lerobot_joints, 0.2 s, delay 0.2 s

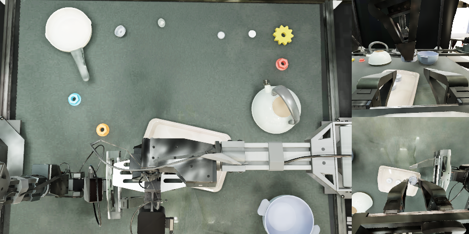R joints 0 33 -28 15 85 -91, -51 39 136, -27 0 -96, 0 100 0, 25. L joints -16 28 57 -16 -89 2, -54 40 95, 1 -100 8, -100 -1 0, 51. Camera 7 17 856, 11 -3 -99, 0 -100 3
{"right_j1.pos": 0.2, "right_j2.pos": 32.8, "right_j3.pos": -28.3, "right_j4.pos": 15.0, "right_j5.pos": 84.9, "right_j6.pos": -91.1, "right_grip.pos": 50, "left_j1.pos": -16.4, "left_j2.pos": 28.1, "left_j3.pos": 57.1, "left_j4.pos": -15.6, "left_j5.pos": -88.7, "left_j6.pos": 2.0, "left_grip.pos": 99}

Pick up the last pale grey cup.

{"right_j1.pos": 0.2, "right_j2.pos": 33.8, "right_j3.pos": -26.3, "right_j4.pos": 15.5, "right_j5.pos": 82.9, "right_j6.pos": -91.8, "right_grip.pos": 0, "left_j1.pos": -16.4, "left_j2.pos": 28.1, "left_j3.pos": 57.1, "left_j4.pos": -15.6, "left_j5.pos": -88.7, "left_j6.pos": 2.0, "left_grip.pos": 100}
